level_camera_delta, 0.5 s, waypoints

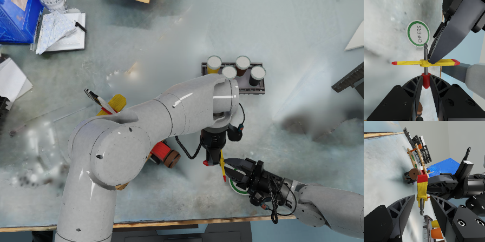R 143 891 184, -87 18 45, 3 -91 42, 35. L 88 890 194, 2 90 -43, 4 -43 -90, 20. Camera 1026, 0 94 34, 100 0 0

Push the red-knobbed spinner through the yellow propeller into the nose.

R516498491500499499501 L500500500500500500480
